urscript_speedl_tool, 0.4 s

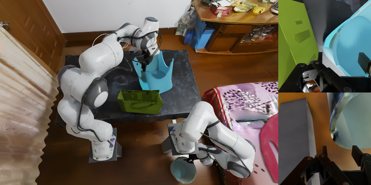R 450 1532 66, -57 82 -7, -7 -13 -99, 50. L 45 799 619, -6 99 -15, 34 16 93, 68. Camera 1842, 0 89 46, 100 0 0

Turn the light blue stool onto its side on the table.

speedl(in_tool([0.000, 0.000, 0.000, 0.00, 0.00, 0.00]), a=5) # right
rq_move(109) # right
speedl(in_tool([-0.007, -0.001, 0.068, 0.00, 0.00, 0.00]), a=5) # left
rq_move(58) # left
